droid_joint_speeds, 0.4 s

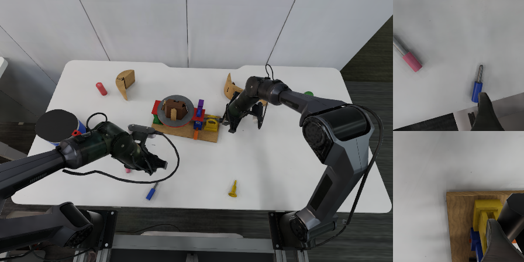R joints 19 116 -75 17 46 108, 367 -125 94, 5 29 -95, -98 18 1, 20. L joints -38 80 -39 -7 48 -21, 166 147 147, 1 -13 -99, -23 -97 12, 41. Camera -12 3 765, 44 -2 -90, 0 -100 2

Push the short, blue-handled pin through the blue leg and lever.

[0.00, 0.00, 0.00, 0.00, 0.00, 0.00, 1.00, -0.29, 0.20, 0.14, 0.07, -0.09, -0.07, 0.60]
